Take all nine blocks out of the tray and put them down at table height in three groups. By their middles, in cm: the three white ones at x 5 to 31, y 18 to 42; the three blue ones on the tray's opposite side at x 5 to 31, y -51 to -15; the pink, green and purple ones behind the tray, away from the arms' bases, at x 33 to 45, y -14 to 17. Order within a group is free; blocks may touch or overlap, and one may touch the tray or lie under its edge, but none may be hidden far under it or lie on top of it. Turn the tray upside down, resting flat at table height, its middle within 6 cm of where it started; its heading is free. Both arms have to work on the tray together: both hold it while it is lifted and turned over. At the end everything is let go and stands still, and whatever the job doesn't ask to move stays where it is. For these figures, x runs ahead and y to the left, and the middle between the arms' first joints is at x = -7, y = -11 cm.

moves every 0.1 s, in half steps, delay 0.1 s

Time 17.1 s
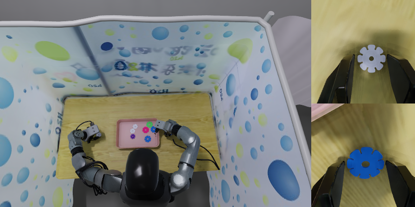C570 R524783306499600499542501591050e543707282 L416782303546586522542501409040e418727255

R509504504 L500510490
R511504501 L500508492
R511504501 L499506494
R507490502 L499494496
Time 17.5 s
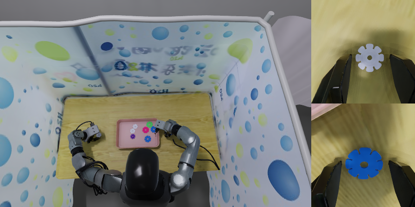C570 R524784306499600499542501591050e543706282 L416783302546586521542499409040e418727254

R505478503 L499480496
R502468500 L498470499
R497470495 L501466506
R495482495 L503476505
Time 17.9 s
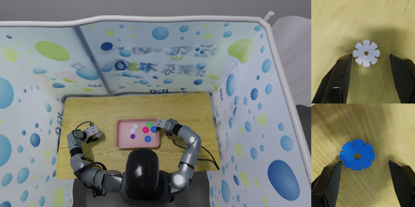C570 R526779308501600501542499591050e543704282 L416780301545587519541499409040e417725253

R495492495 L503486503
R495496497 L500492502
R495496497 L499494502
R496496499 L497494503
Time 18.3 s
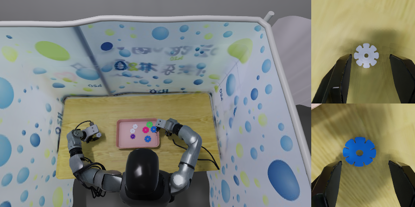C570 R526779307501600500542500591050e544703282 L416779301545587519541499409040e416724252

R496496499 L497494503
R496498501 L499496502
hold
hold
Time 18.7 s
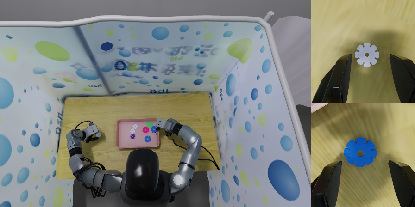C570 R525778307500600500542500591050e544703282 L416778301545587520542499409040e416724252

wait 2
R494496501 L510496500500498500500
R490494502500496502500 L522492499500494500500
R488492503500494502500 L532490502502492500500
R488492503500492502500 L536488505503492497500
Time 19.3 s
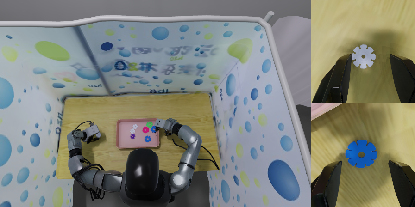C570 R524777307499600500541500591050e543702282 L419777300545587520544498410040e415723249

R488492503500492502500 L537488507503490497500
R488492503500492502500 L534486506502490500500
R490492502500492502500 L534486506502490500500
R490492502502492501500 L532488502502490500500
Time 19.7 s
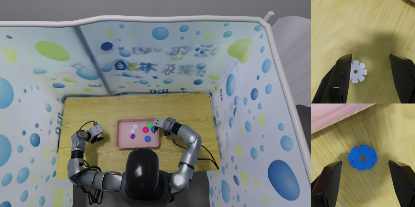C570 R521775308497600500538501593050e543701283 L425775301544587524549499413040e414721246

R490494502502492501500 L532490502501490498500
R491494504502492501500 L530488503501490498500
R489492507502492501500 L530488503502490500500
R489492505500492502500 L532488502502490500500
